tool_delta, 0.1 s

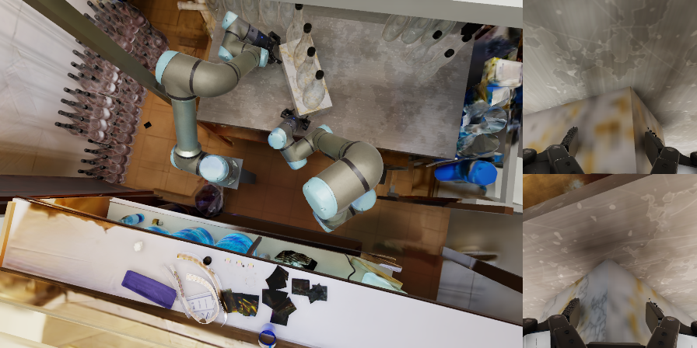R 74 1225 367, 34 75 56, -86 1 51, 71. L -13 1227 673, 77 61 -21, 26 0 96, 71. Camera 1282, -10 99 6, 100 10 0

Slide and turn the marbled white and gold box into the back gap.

R492494503498499498499 L497499502499500499499
